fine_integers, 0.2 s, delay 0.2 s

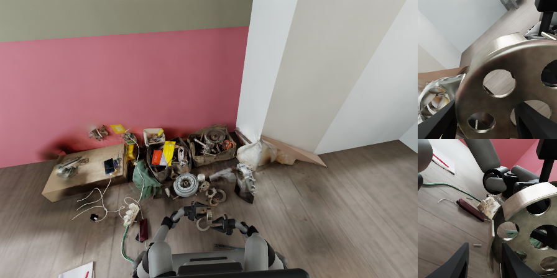R 320 -39 200, -1 100 2, 76 0 65, 28. L 391 -8 258, -1 -100 0, -77 1 -64, 47. Camera -98 11 1354, 71 -5 -71, -7 -100 0
31987,-3864,20043,-7655,-16875,-17134,2826,39120,-781,25789,7858,-16999,16929,4674

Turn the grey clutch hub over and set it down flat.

32245,-2791,20080,-7759,-16875,-17198,2854,39123,-780,25788,7836,-16984,16938,2974
